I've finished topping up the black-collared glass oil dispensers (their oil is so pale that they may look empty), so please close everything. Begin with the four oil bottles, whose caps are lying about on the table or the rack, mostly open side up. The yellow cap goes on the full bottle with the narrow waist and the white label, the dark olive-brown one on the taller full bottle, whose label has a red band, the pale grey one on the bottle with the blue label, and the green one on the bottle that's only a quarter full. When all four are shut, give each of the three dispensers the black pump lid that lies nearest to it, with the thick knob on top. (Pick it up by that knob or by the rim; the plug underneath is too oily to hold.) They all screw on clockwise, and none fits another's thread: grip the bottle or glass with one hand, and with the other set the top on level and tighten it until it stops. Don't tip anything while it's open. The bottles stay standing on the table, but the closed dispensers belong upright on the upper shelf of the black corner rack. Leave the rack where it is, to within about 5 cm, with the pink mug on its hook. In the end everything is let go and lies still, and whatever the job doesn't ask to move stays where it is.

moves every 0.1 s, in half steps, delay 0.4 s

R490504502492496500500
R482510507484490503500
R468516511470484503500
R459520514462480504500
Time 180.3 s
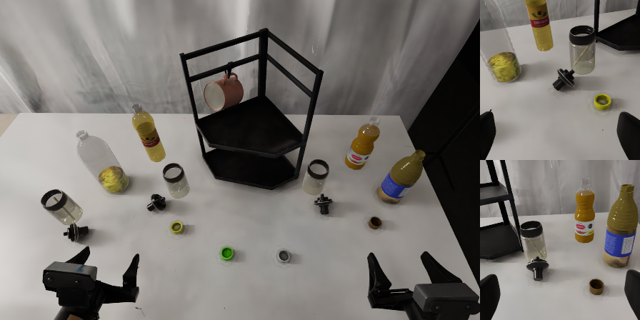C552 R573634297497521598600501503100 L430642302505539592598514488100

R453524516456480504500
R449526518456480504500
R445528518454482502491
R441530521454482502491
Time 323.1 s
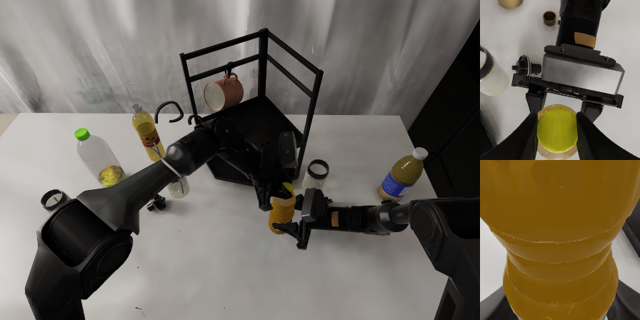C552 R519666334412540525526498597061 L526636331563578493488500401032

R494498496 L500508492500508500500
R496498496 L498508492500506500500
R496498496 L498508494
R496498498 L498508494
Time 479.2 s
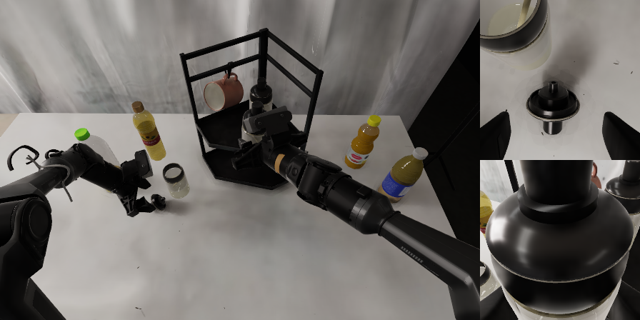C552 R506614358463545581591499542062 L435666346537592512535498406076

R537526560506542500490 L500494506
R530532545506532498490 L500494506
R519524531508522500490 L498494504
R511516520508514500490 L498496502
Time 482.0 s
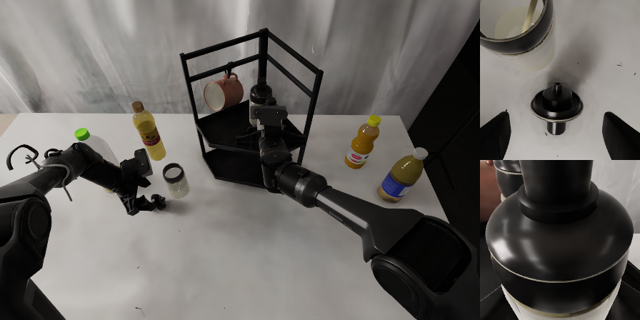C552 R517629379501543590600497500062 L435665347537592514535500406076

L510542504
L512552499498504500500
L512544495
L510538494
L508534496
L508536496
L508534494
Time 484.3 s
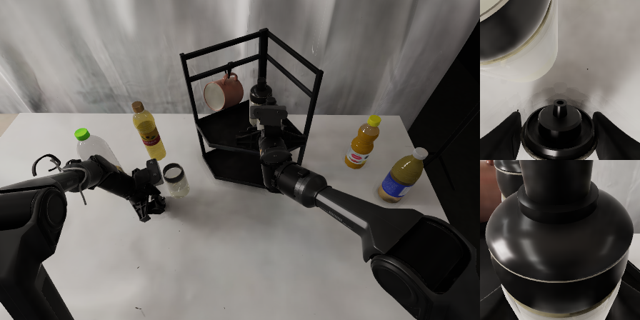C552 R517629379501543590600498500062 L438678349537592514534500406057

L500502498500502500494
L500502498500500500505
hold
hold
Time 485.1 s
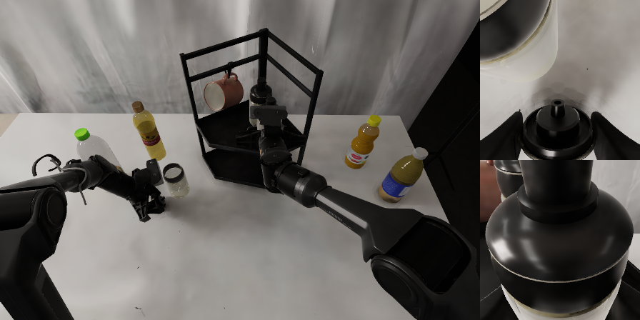C552 R517629379501543590600498500062 L438678349537592514534500406056

R504486500
R506486502
R506488502
R503486488 L498484498
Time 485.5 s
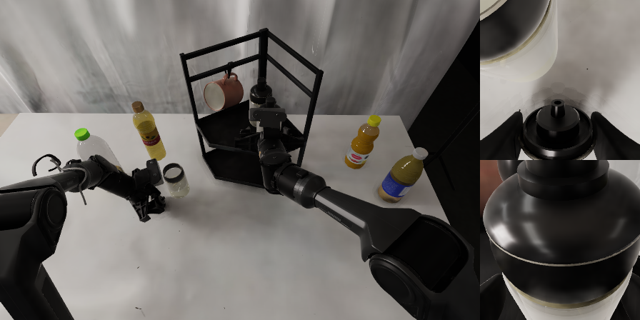C552 R516632379500545589600500501090 L438678349537592514534500406056

R501484476 L498466498
R500480460 L492444490496498496500
R500480448500498500500 L487420487496494494500
R501480442498498500500 L479422477491482486500
R501482440496496502500 L477434469487474481500
R501488442490490502500 L480456465483468477500
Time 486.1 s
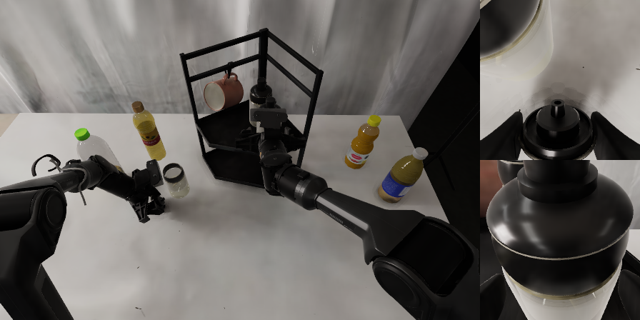C552 R516630377501544590600498500090 L438677347537592512533499406056

R501496442484484503500 L490470460479466473500
R496502448482476505500 L501476468481464471500
R488504456482470507500 L507474474481462471500
R480504465486466511500 L517470485483460473500
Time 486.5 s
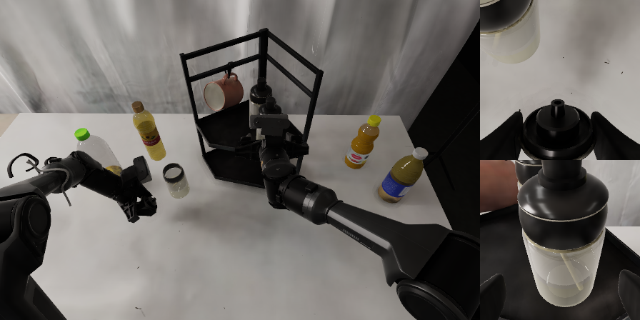C552 R516627368499545589600498502090 L435669341542590508541489409056

R479502471488464511500 L526466495483460475500
R473500473493464512493 L540458510483458479500
R469498473497462512493 L551450524483456481500
R463500474503462514487 L562444533483456483500
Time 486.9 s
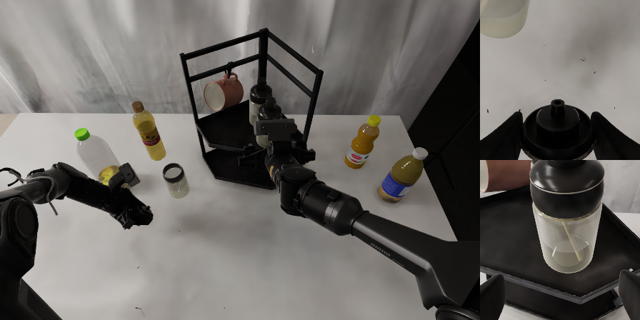C552 R516626360488553584599500514090 L434668334553584505555470422056

R461502474505464516490 L572442539483456483500
R461504476509466518487 L568444537483456483500
R461506478513468517491 L562446537483456483500
R459506478519470517486 L556446538483456481500
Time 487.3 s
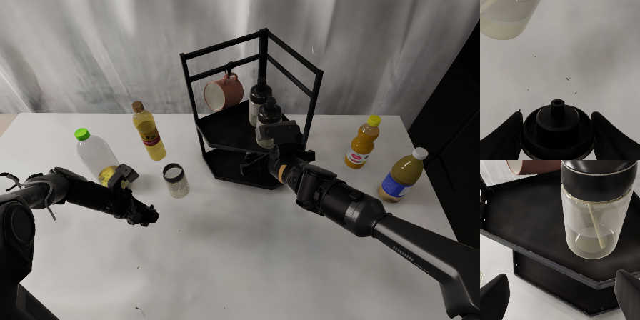C552 R512627355470556577594506532082 L440665334560579508567455440056

R459504478523476519490 L552448536483456481500
R459506476527482519486 L550448538485456479500
R459510474529486519490 L550446538485456481500
R455514468531490515492 L552444538485458479500
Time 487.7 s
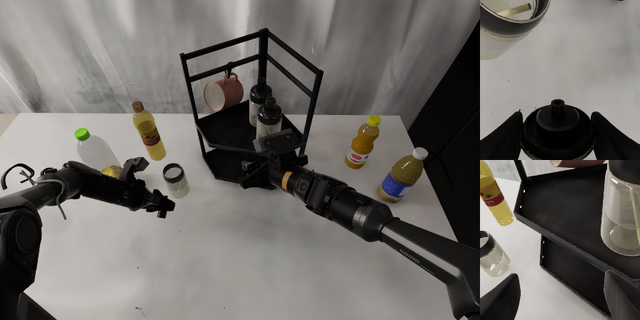C552 R506630351452551572586510550065 L451659337564576512574443464056

R455514468535494512500 L554444538485458479500
R459512468536500510500 L556442540485456479500
R463510470538506510500 L554440542487456479500
R477502481528508507500 L538446534493468484500
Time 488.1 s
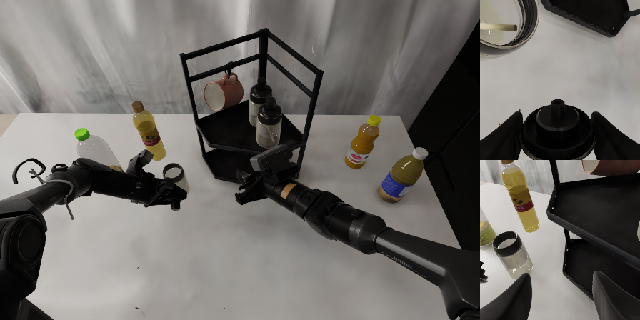C552 R499632347440537571579511561049 L459655340568571518573433489056

R481502483524510505500 L532446535495472486500
R483502485522510505500 L530446535497474486500
R483504483524510503500 L532446535497474486500
R491504488518508503500 L523452529501480488500
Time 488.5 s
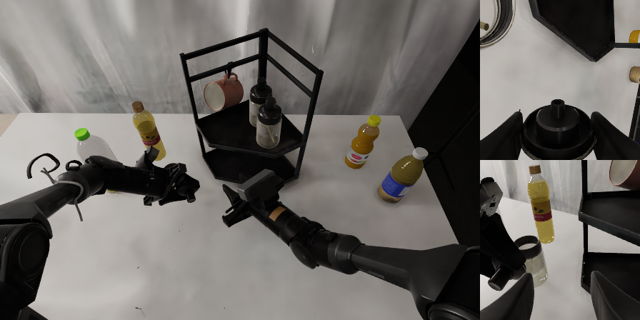C552 R491635340437522574577503564046 L468651343569568524567427514056

R496500500514508501500 L521454527504484490500
R494500506510506502500 L519454525504484490500
R492498510510506502500 L521452525504484490500
R488494511510506504500 L521452525504484490500
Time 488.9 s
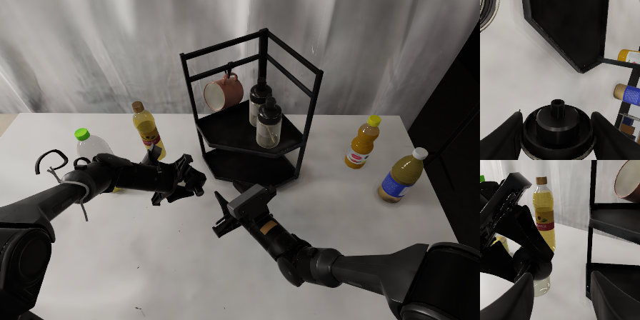C552 R487636337439513578579497562046 L472649346569566528560425528056

R488492511510506504500 L519452525504486490500
R488492511510506504500 L519452527504486490500
R492492508508504504500 L515452525506488492500
R498492506506504504500 L511456522508492494500
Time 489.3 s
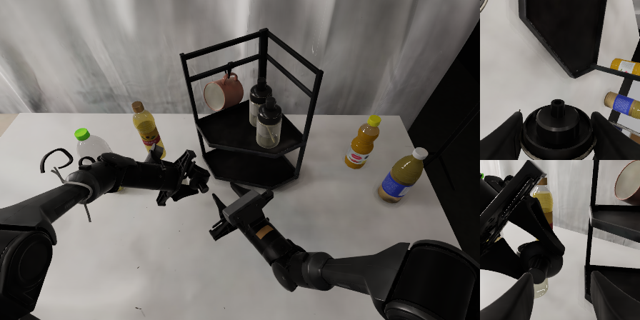C552 R486637337441511580580493560046 L475647347569565531555425535056

R500492506506504504500 L507458520510494494500
R502490506506504504500 L507460518510496496500
R502490506504502504500 L507460518512498495500
R502490504504502504500 L507462516510498496500
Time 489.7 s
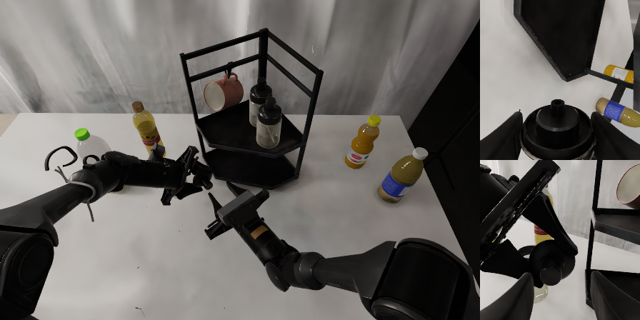C552 R484638338442509581580492559046 L477646348569564533551424541056

R502492504 L505468514508498498500
R502494502 L502480510506498498500
R502498502 L500492504
hold
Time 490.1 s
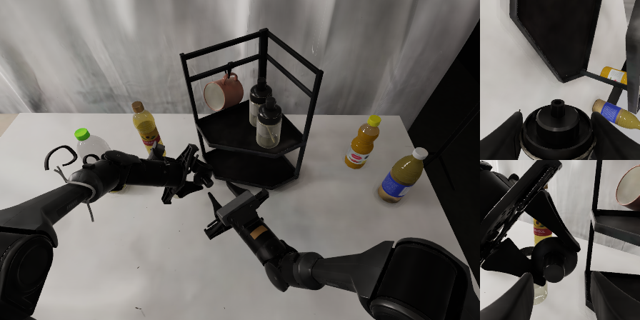C552 R484637338442507581581491558046 L477644349569563535550423541056

hold
hold
hold
R487500515
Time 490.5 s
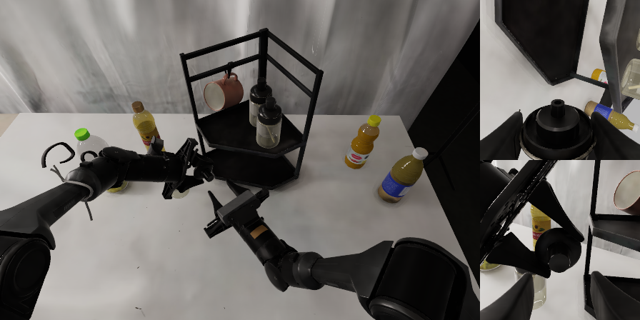C552 R484636339442506582581491558046 L478641351570561538548421539056

R477502527498498498500
R473504531496496496500
R481508525496496494500
R483510521496496494500
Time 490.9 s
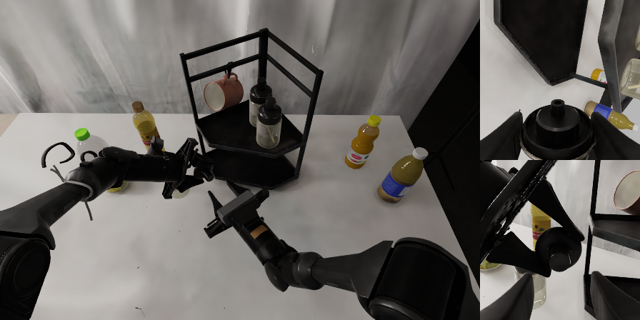C552 R484636339442505582581491558046 L478641351570561538548421538056

R485510519498498496500
R487510517
R489508515
R489508515
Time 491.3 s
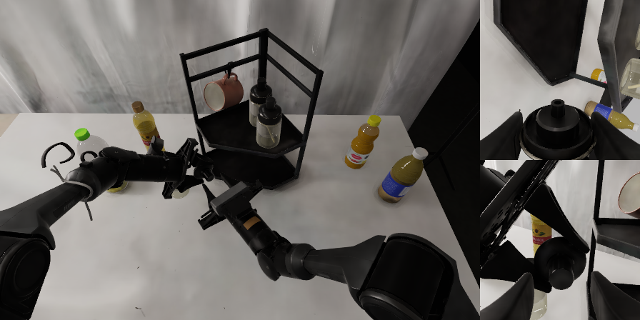C552 R480635343442506581581492558046 L478641351570561538548421538056

R489508515
R491508514
R492506508498498494500
R496506504498498494500
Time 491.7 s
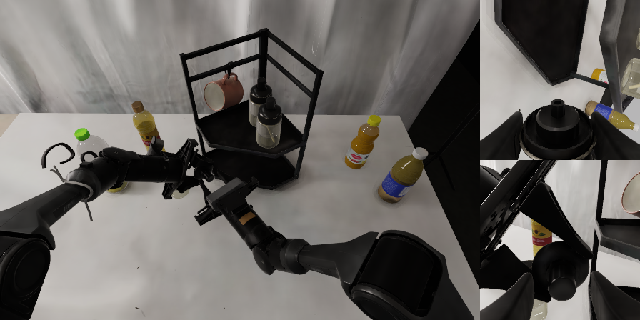C552 R478636346442506581581492558046 L478641351570561538548421538056

R498506502498498494495
R500504500500498496495
R500504500500498496493
R500504500500498496493
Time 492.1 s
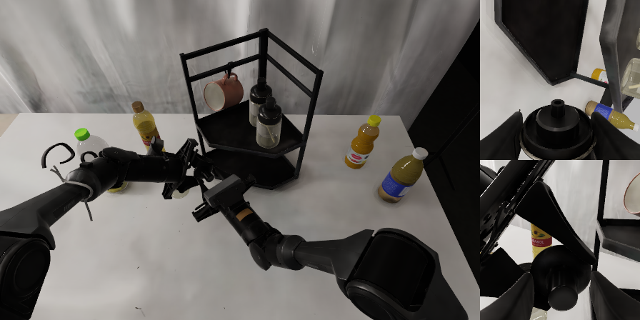C552 R476636348442506581581493558046 L478641351570561538548421538056

R500504500500498496493
R500502500500500498493
R500500500500500500493
R500500500500500500493
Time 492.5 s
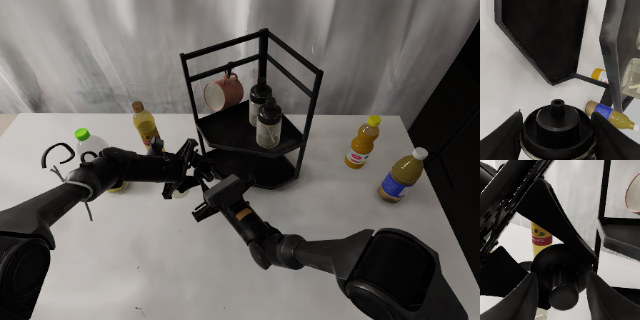C552 R476637348442507581581492559038 L478641351570561538548421538056

R500500500500500500493
R500500500500500500493
R500500500500500500493
R500500498500500500493
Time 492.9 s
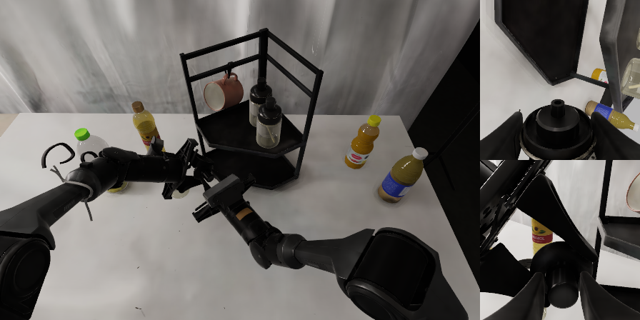C552 R476637348441508581580491559028 L478641351570561538548421538056

R498500498500500500495
R498500498500500500495
R500500500500500500507
R500500500
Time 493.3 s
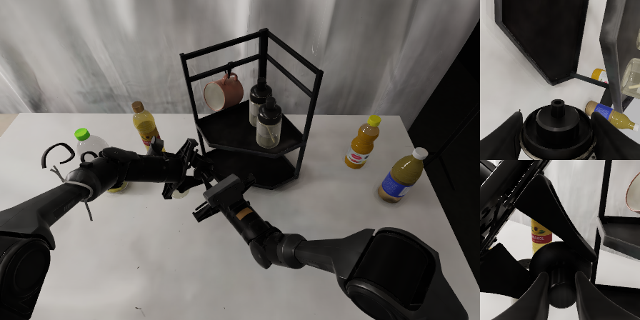C552 R476637348441508581580491559022 L478641351570561538548421538056

hold
hold
hold
L500500500500500500519
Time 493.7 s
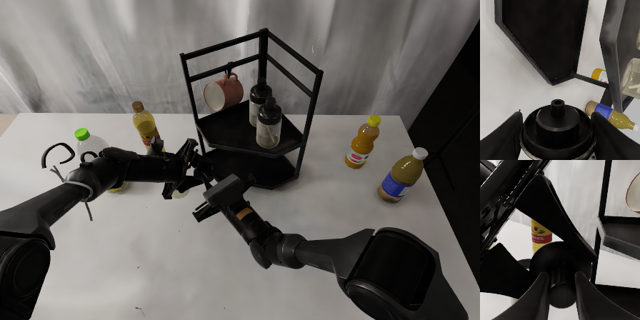C552 R476637348441508581580491559022 L478641351570561538548421538056

L502498500500500500519
L500500500500500500511
hold
hold
hold
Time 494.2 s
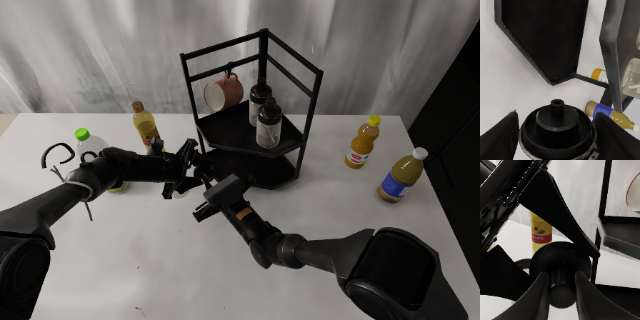C552 R476637348441508581580491559022 L478641351570561538548421538068

L488494503
L476488507
L460484508500502502500
L446482510500502506500
R512498493500498492500 L450506502499500514500
R523498487497496482500 L458528496497496522500
R541500474496492466500 L470550491499494528500
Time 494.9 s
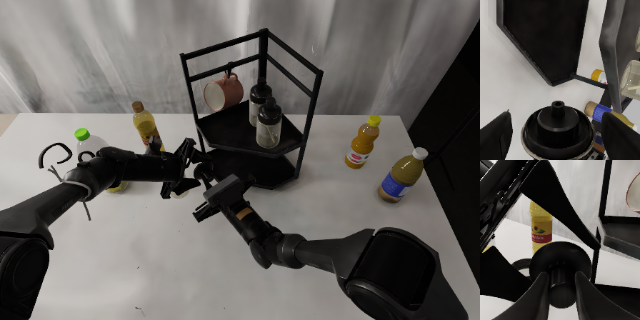C552 R476637348441508581580490559022 L476640351570561538548421539073

R553498468498490456500 L477564487501494532500
R562500463500486450500 L479570489504494534500
R564500459500486448500 L479570489506494536500
R568502457500484448500 L476568493510494538505
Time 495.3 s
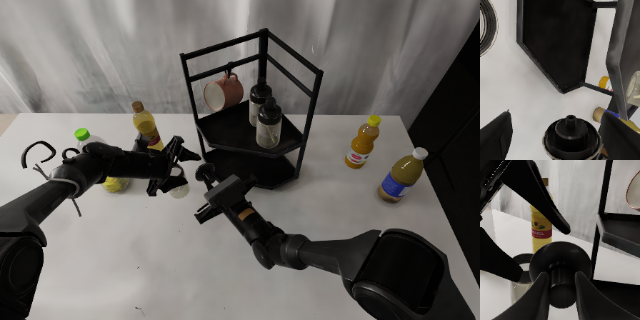C552 R478638347441512580579487560022 L468641352565566539553425539073

R570504457498484448500 L474564495514494537505
R574506457498482448500 L470558499516492537506
R574508455500482448500 L470554501518494539500
R576508453500480448500 L470548505518494539505
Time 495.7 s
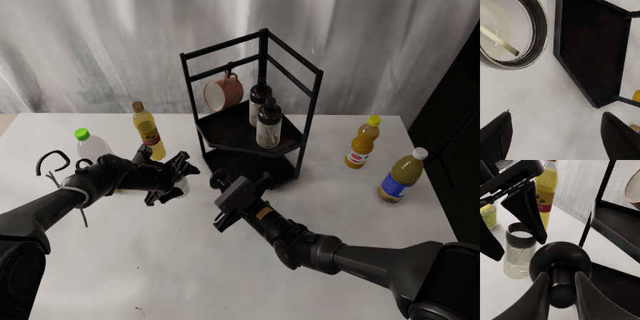C552 R488637341441528576569469565022 L464653350550576542565435540074

R578508452500480448500 L472546507520494537500
R582508452500480450500 L474542509520496535500
R584508450500480450500 L478540507520498535500
R584508452500478450500 L480532507522500535505
